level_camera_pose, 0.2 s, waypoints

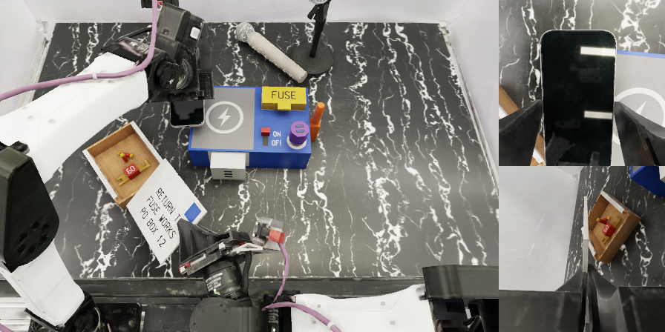R -101 553 150, -33 9 94, 50 86 9, 4. L -131 584 444, -3 78 63, 100 -2 7, 71. Camera 717, 0 91 42, 100 0 0
R475638288467509594550586509004 L467646361497578563600498507071

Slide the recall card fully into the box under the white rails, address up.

R475654287469508595511599496000 L480643356499576564600500501029
